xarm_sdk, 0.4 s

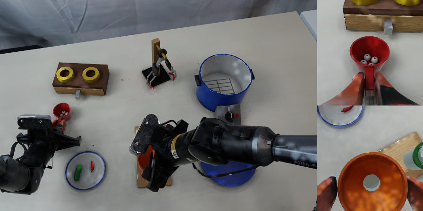R 222 0 120, 28 38 -88, 80 -60 0, 75. L 409 236 28, 83 -23 -51, -27 -96 0, 9. Camera -9 39 743, 50 -11 -86, -21 -98 0
right.set_servo_cartesian([222.2, -0.5, 120.4, -179.7, -28.3, 53.0])
right.set_gripper_position(642)
left.set_servo_cartesian([408.7, 236.3, 28.3, 179.5, -59.4, -15.2])
left.set_gripper_position(81)

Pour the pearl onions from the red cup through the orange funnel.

right.set_servo_cartesian([222.4, -0.5, 120.5, -179.7, -28.3, 53.0])
right.set_gripper_position(530)
left.set_servo_cartesian([408.7, 236.4, 28.3, 179.5, -59.4, -15.7])
left.set_gripper_position(0)
